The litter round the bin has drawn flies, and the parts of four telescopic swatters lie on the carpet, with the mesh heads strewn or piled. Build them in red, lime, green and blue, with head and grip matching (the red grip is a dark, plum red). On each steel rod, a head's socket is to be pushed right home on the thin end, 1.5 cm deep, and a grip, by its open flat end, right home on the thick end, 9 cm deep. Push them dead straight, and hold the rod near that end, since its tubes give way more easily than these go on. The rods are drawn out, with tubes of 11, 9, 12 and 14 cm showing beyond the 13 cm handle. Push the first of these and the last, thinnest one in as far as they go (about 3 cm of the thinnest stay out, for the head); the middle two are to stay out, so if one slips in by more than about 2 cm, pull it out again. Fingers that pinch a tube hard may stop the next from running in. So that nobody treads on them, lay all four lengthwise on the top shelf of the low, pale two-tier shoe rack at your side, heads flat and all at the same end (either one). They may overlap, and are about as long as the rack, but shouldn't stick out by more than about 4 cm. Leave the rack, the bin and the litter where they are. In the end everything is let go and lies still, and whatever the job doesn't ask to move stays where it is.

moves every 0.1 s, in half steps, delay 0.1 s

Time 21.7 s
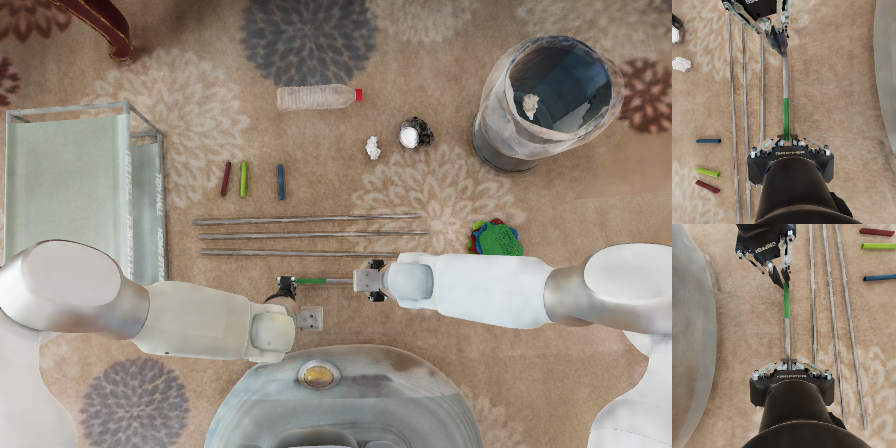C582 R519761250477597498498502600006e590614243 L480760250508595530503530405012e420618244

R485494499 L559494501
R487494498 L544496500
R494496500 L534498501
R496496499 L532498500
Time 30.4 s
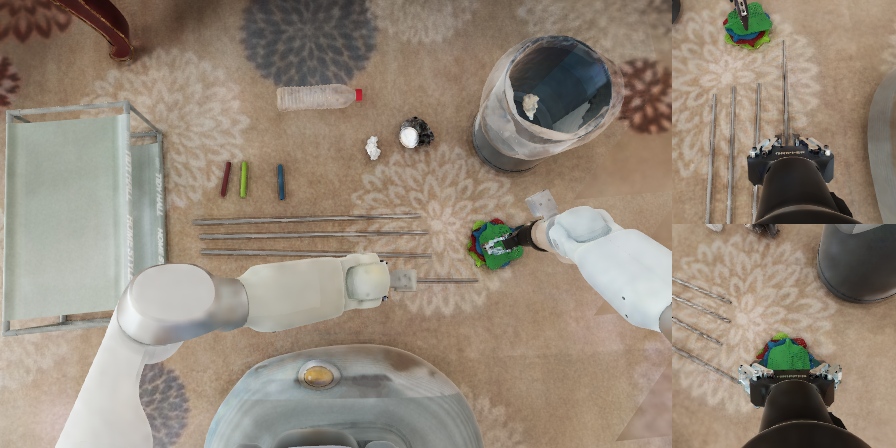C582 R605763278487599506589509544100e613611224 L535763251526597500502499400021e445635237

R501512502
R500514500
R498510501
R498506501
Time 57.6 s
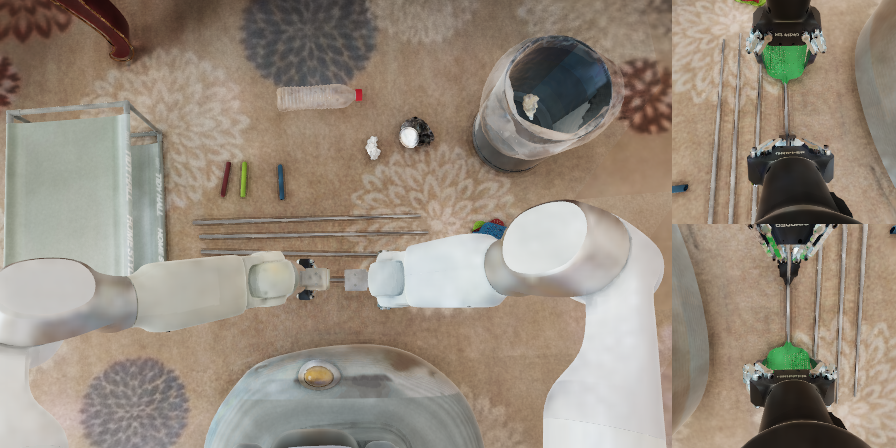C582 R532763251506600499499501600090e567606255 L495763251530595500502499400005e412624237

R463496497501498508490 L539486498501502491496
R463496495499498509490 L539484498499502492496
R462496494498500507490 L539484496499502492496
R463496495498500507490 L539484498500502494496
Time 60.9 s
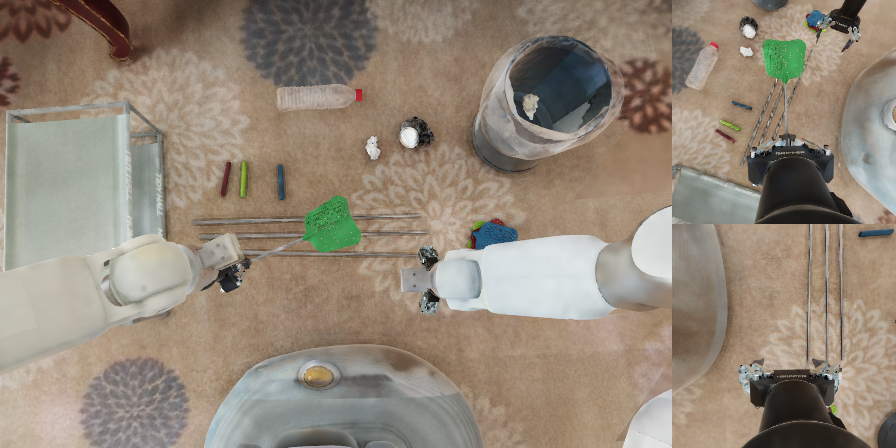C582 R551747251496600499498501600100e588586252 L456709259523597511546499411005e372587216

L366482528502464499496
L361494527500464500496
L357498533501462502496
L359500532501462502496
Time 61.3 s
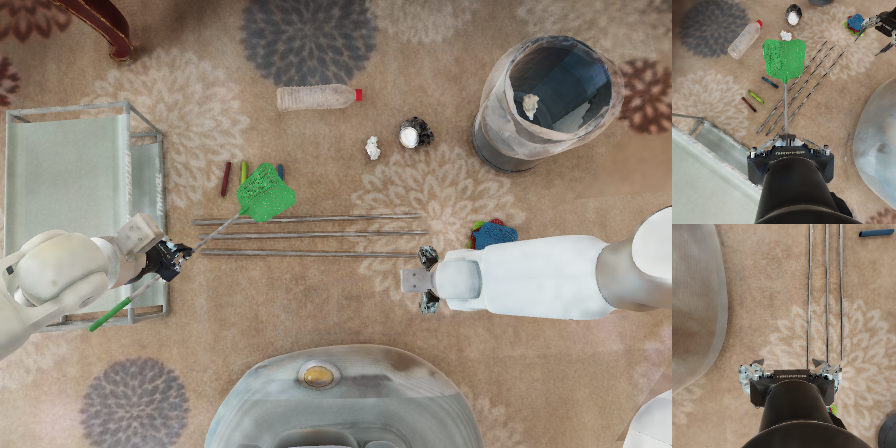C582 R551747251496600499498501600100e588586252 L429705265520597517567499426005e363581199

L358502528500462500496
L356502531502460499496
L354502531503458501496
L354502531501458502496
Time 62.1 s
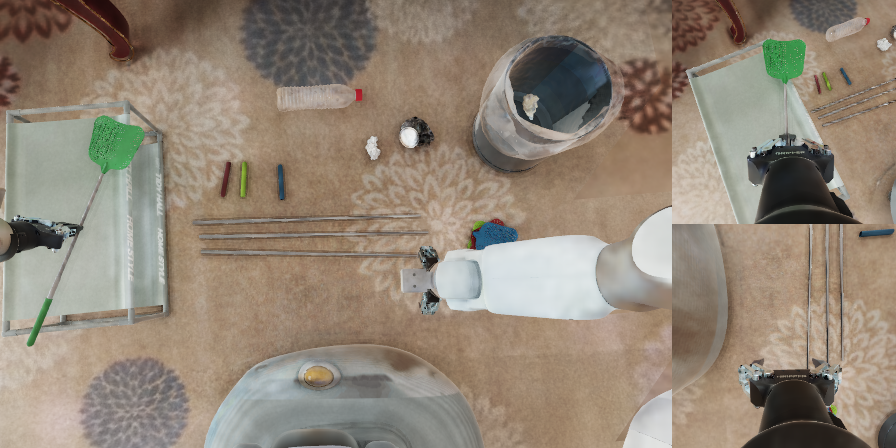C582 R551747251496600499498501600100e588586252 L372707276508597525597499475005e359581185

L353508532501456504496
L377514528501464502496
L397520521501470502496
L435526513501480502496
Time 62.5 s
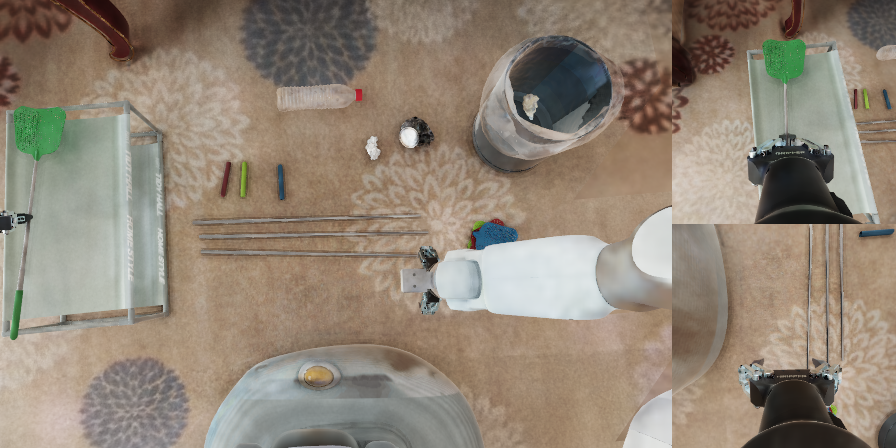C582 R551747251496600499498501600100e588586252 L347709281501597526600499503005e360583190

L461530509501490502496
L483532506
L488534502
L495522497
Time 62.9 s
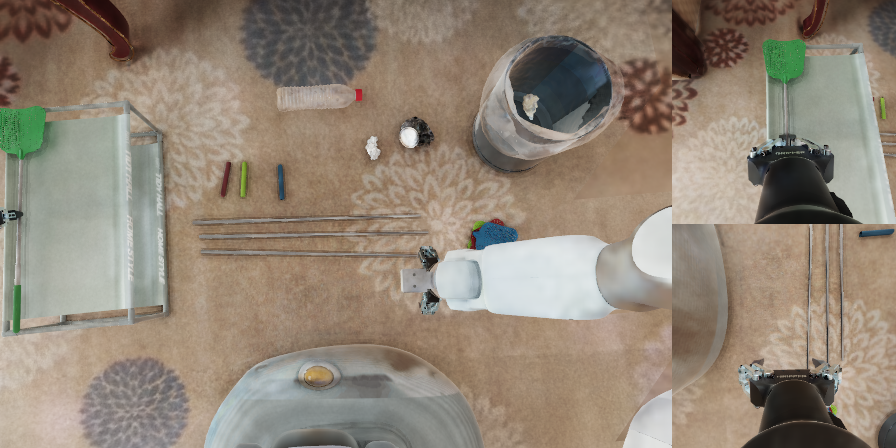C582 R551747251496600499498501600100e588586252 L339715283498596527599499510005e361585195

L497508499
hold
hold
L503500503
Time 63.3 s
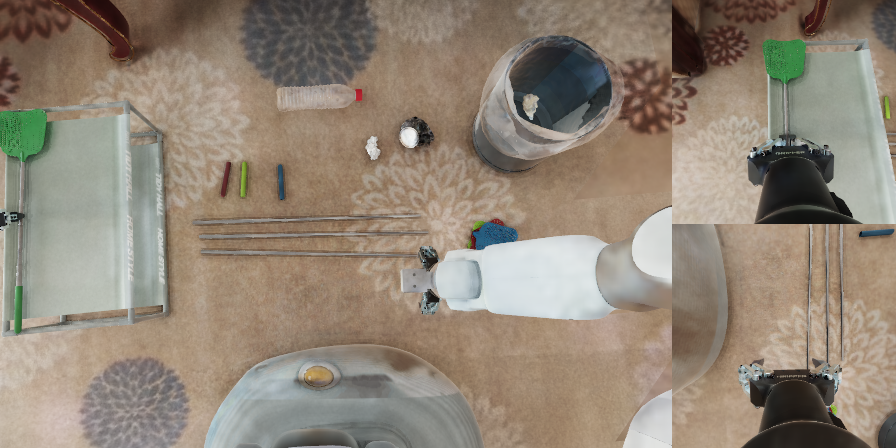C582 R551747251496600499498501600100e588586252 L338717282498596526599499510005e362586196

L503500503
hold
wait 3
R477504506499500504500 L500500500500498500516
R455506511500500506500 L500500500500498500516
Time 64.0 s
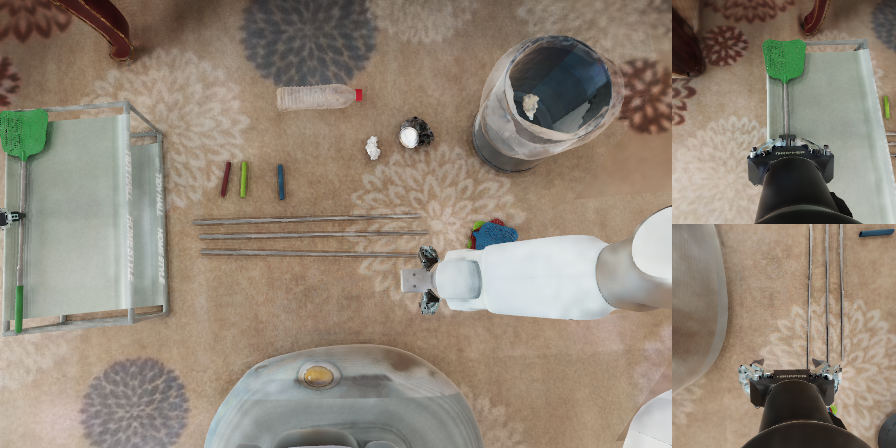C582 R551747250496600499498501600100e587587252 L339717282498596526599499510006e362586197

R417510523501500510460 L500500500500500500513
R391514528501500515460
R373518531499500517460e467546509 L502476499
R372518534501502516460e466552505 L504452501500502500500
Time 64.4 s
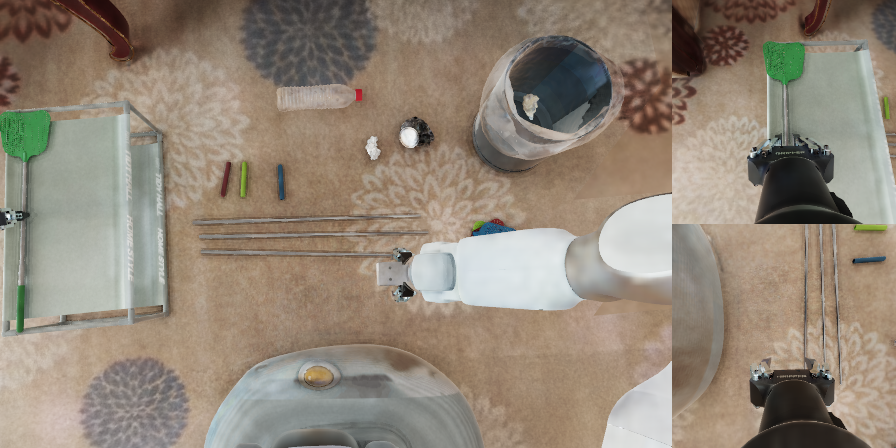C582 R533749254488599498498502600066e582592254 L339716282498597526599499511020e362586196

R367518538501502516460 L532446513498524501500e497468492
R366518536501502516473 L562456522494542502500e505470515
R367516538501502516488 L593476532491560503505
R370516534501500515500e458560495 L607492536491570503505
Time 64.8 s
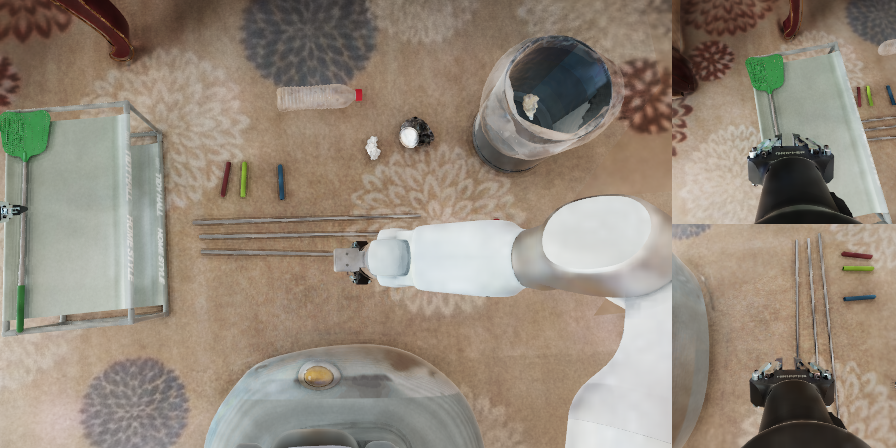C582 R507752260476597498498502600023e573602255 L347707285502597523599501489020e362581197

R377514534501500515500e463564489 L611498537491574505500
R386516531501504515500 L609498536490574508500
R418514525501502510500 L609498536492574509500
R445510518500502506500 L609498538494574508500
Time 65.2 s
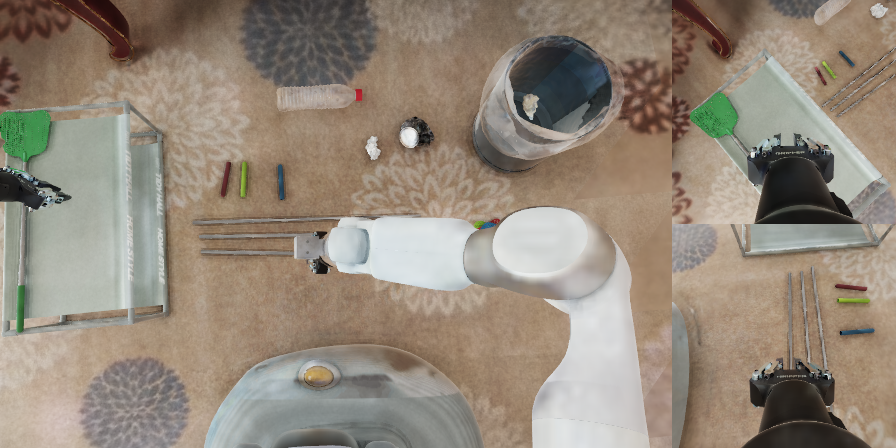C582 R483755265467594498498502600021e565612254 L370706293507599514579503439024e368577211

R477506514e501526489 L606500534493574511500
R490502508e513522487 L607498536496574512500
L609498536497574511500
R499500504 L606500534497572511500e554498556
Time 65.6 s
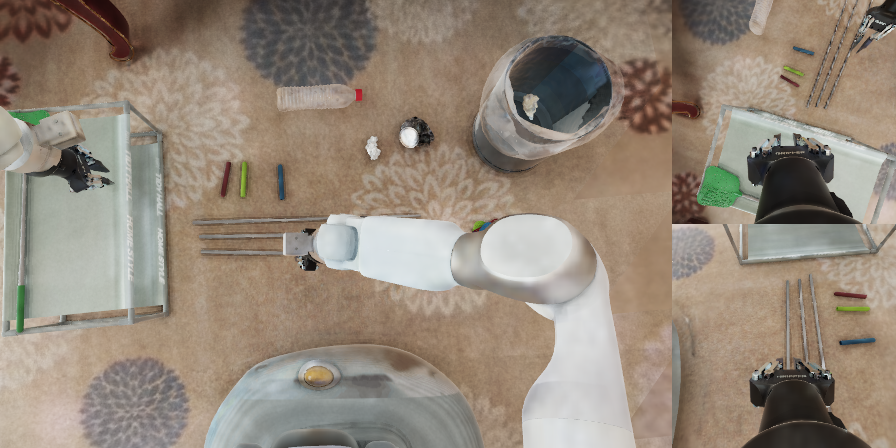C582 R478756266465594498499502600021e563617252 L392706301505600507535505407024e379574226

R501500504 L609500536499572511500e553502552
R501500504 L611500537503572509500
Re514512491 L608524534503574509500
Re516514491 L608546534505574509500
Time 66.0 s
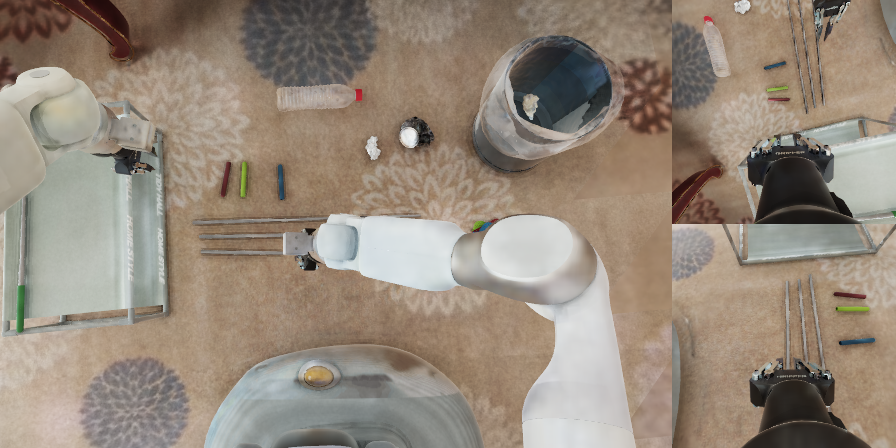C582 R478756267465594498499501600021e563617252 L414706309500600507481506402024e392575237

L598578529505568509500
L592594529505564509500
L590600529507564508500e580582537
L592598535508564506500e576588525
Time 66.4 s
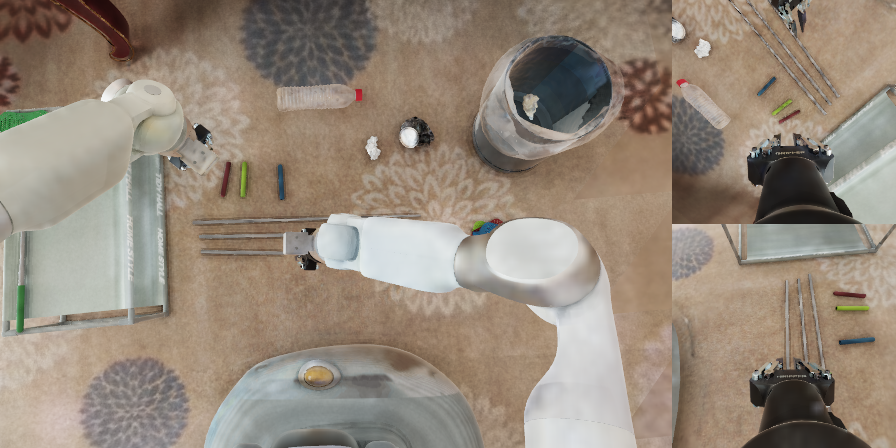C582 R478756267465594498499502600021e565619251 L435721316498599512435508424024e409583248

L594598534509564503500
Re514512491 L594596536509564503500
Re514514491 L583592534509560503500
L577586536511556503500e585608484
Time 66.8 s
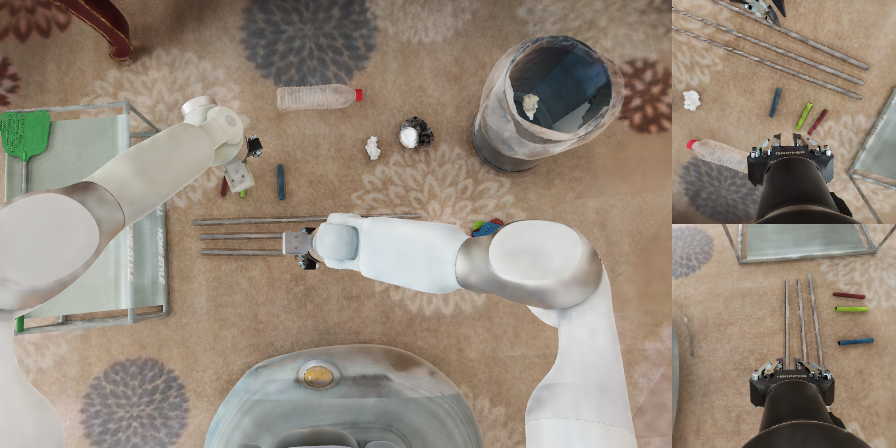C582 R478756267465594498499501600021e565619250 L456741322503598518407510464024e427601251

L550562530509538501500e560588478
L534540520504522499500
L509514520504510501500
L497504509
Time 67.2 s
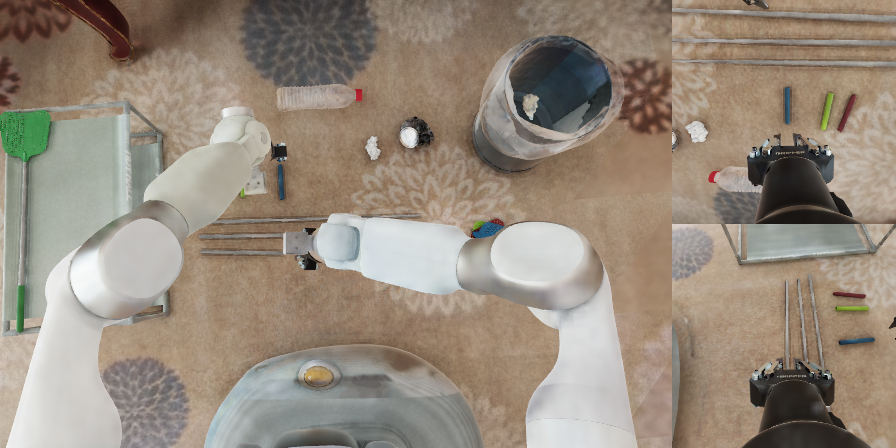C582 R478756267465594498499502600021e566620250 L467753326508597521401510490024e439616248

L494500502
L496502499
L496500501
L496500501
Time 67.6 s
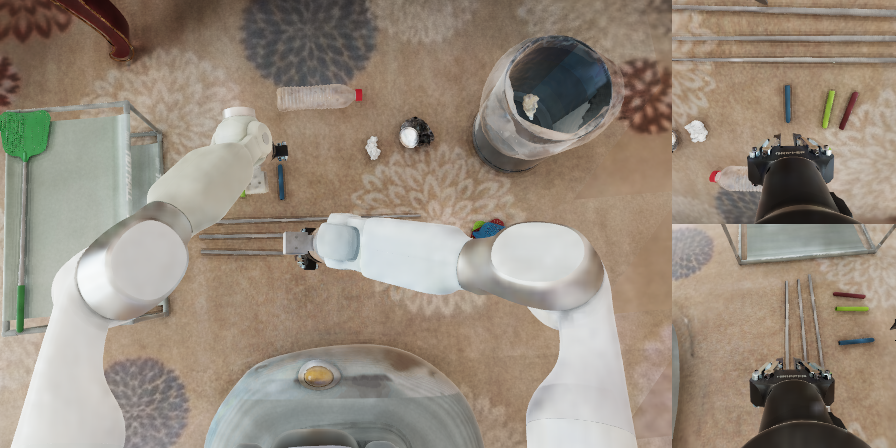C582 R478756267465594498499502600021e566620250 L467753327508597522401510491024e440617248

hold
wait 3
R504514501 L499516490
R506528500 L501532478
R506538498 L503546472
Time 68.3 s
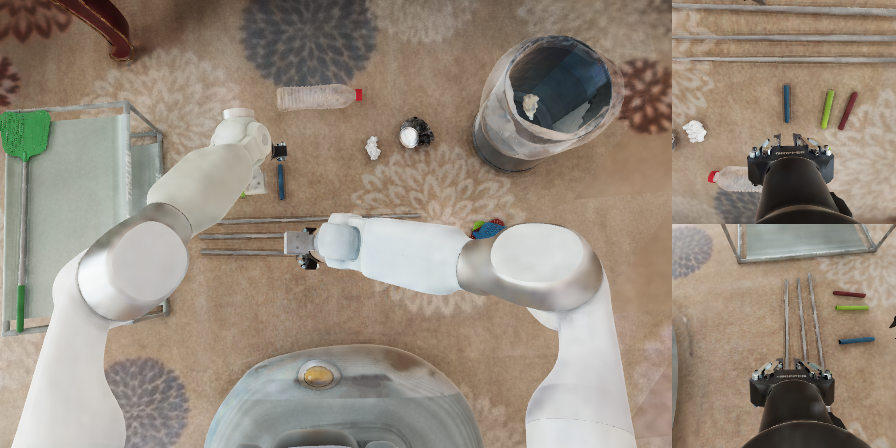C582 R479758267465594498499501600021e566621249 L466755326508597522401510491024e440618247

R505540496 L506546475
R504534499e498532482 L506538487
R503528501e500530481 L504528499
R498518501 L502516506
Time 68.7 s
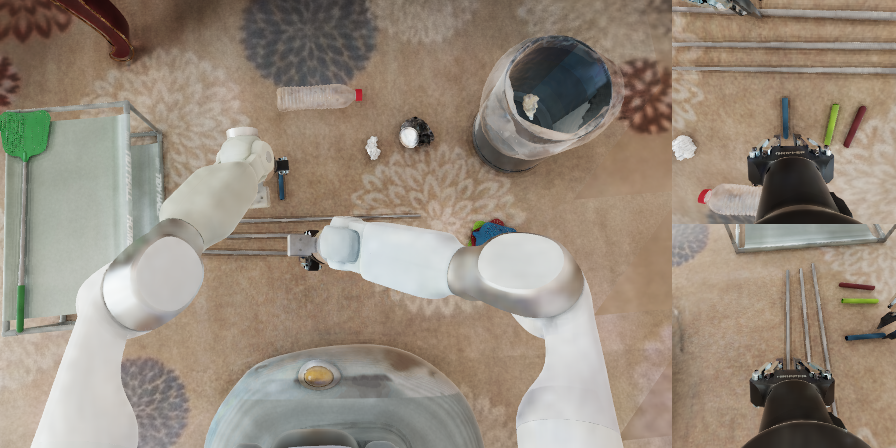C582 R480765266465594498499501600021e564626247 L467763321508597521401510491024e443625244

R499510503 L500508506
R496502501503500501479 L504500505499498498476
R497502499503500501479 L506500500499498498476
R499502496500500500488 L504500501499498498486
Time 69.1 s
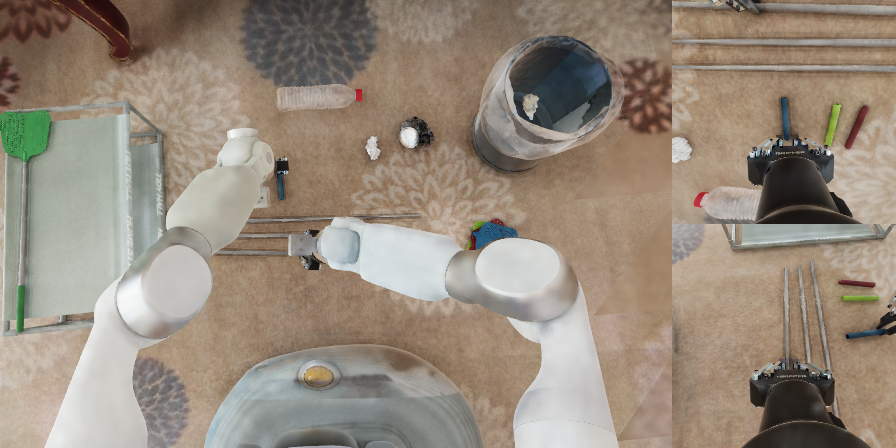C582 R480767267465594499499501600009e564628245 L466765321508597521401510491013e445630241

R499502496500500500494 L504500501500500500489
R499502496500500500494 L504500501500500500489
R499502498500500500494 L506500500500500500489
hold
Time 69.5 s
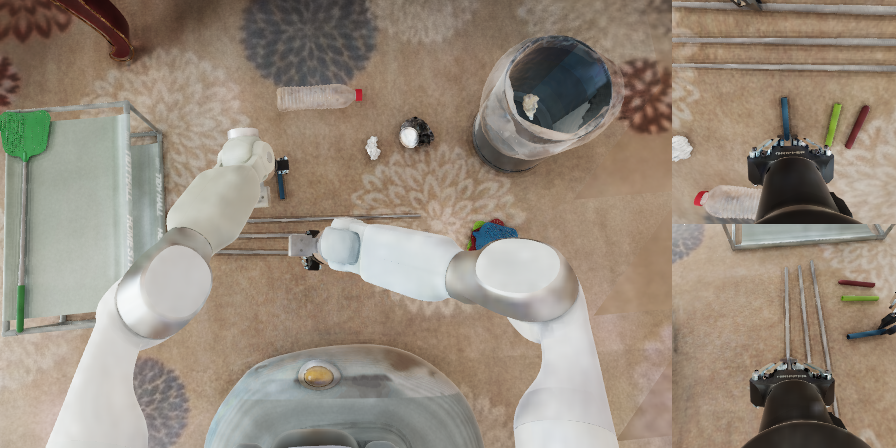C582 R480767267465594499499500600006e564629245 L467765321508597521401510490012e445630241

hold
R501486497 L499478498500498500490
R501472497 L494458496
R527464504 L473442475500480494490
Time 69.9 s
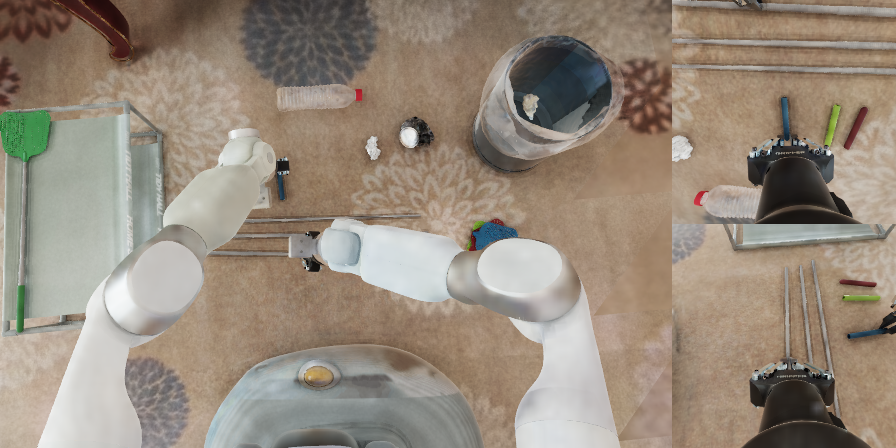C582 R480766266466594499499501600006e566628245 L466763321507597522401509489012e440626242

R551464506 L457444447499464492490
R571480506e570482488 L436466416499452490490
R570490502e564490483 L435482406500444487490e362478457
R550496498 L422496397501440489490e370500440
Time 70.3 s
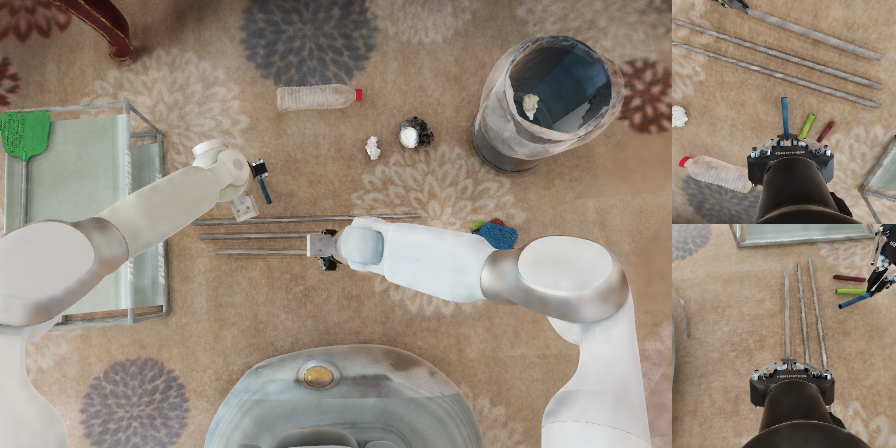C582 R492761267466594499499500600006e575623245 L453753312504597526409514460012e415613244

R530496501 L420496404503438489490
R510496499 L423498407505440490490
R505496503 L416498412506438492490
R497496503 L418498411506438492490
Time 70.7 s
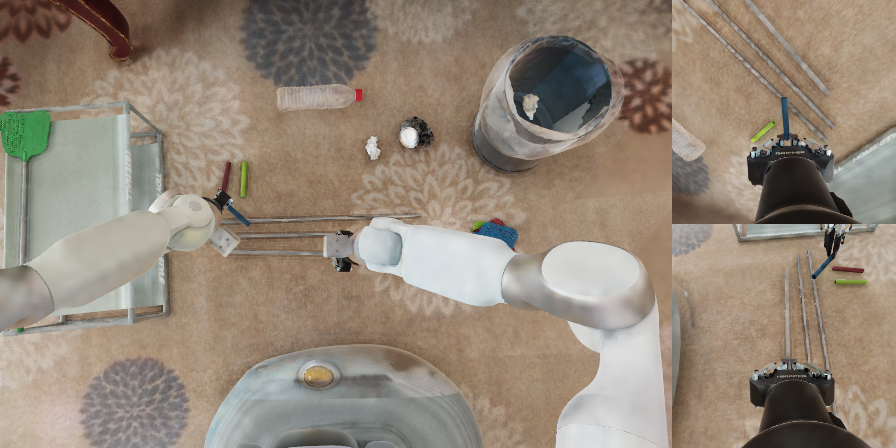C582 R497761266465594499500501600006e581622243 L433753294497596529438521424012e392613230

R497496505 L413494415508438493490
R499496503 L415502416509440495490
L417510420509442497490e450528411
L441524437508454497490e473536431
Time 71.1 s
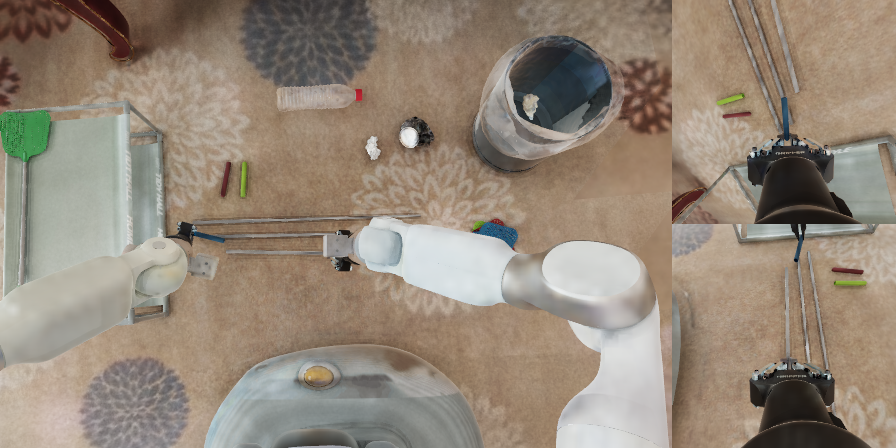C582 R497760266465594499500501600006e581622243 L414754276486594531478528406012e379616215

L462532454504462499490
L496520482504480501490
L518506498504492501490
L521500506
